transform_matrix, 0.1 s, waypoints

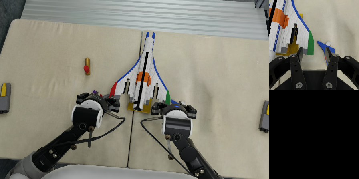R 406 -131 139, 60 -1 -80, -2 -100 0, 53. L 415 103 141, 60 -7 -80, 14 99 2, 53. Camera 98 -28 962, 39 3 -92, 8 -100 0
right matrix: 0.800 -0.022 0.600 0.406 -0.017 -1.000 -0.014 -0.131 0.600 0.001 -0.800 0.139; gripper: 0.053
left matrix: -0.791 0.143 0.596 0.415 0.124 0.990 -0.073 0.103 -0.600 0.016 -0.800 0.141; gripper: 0.053

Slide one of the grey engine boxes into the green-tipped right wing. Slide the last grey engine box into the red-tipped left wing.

right matrix: 0.796 -0.011 0.606 0.398 -0.004 -1.000 -0.012 -0.162 0.606 0.008 -0.796 0.139; gripper: 0.054
left matrix: -0.792 0.153 0.591 0.412 0.134 0.988 -0.076 0.133 -0.595 0.020 -0.803 0.141; gripper: 0.054
